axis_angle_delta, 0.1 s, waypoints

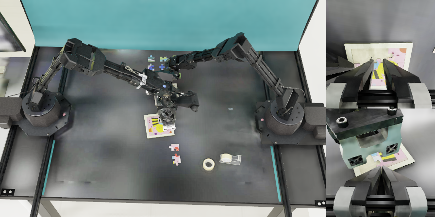R 41 10 15, -89 21 -41, 23 97 1, 0. L -8 -13 22, 0 1 -100, -98 -18 -1, 13. Camera -773 -23 1254, 56 1 -83, 3 -100 0

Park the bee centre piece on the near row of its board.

right position: 0.2 -0.4 -0.8; rotation: -0.62 -0.70 -0.37 1.6
left position: 0.2 0.1 -0.9; rotation: 0.64 -0.31 0.70 0.3; gripper: 1.3
